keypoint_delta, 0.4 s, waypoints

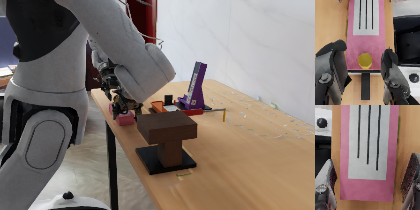R -123 419 1155, -23 80 56, 92 -1 38, 84. L -168 378 1268, 31 51 -80, -93 1 -36, 39. Camera 442, 0 31 95, 100 0 0

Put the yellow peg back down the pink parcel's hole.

R519430485499499501498499502 L486461544495500498504500502
